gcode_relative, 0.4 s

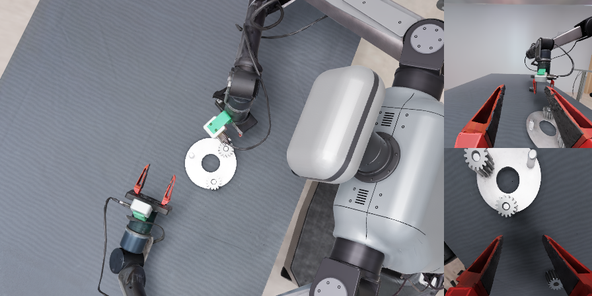R 316 -59 77, 4 19 -98, 88 -48 -6, 59. L 428 139 168, -2 -97 26, -100 2 0, 59. Camera 237 226 1376, 6 -16 -98, -93 -37 0

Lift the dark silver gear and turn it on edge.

T1 G91 G1 X4.4 Y-63.7 Z6.1 A-4.0 B2.3 C-24.7 S60.2
T2 G91 G1 X0.0 Y0.0 Z0.0 A0.0 B0.0 C0.0 S59.5
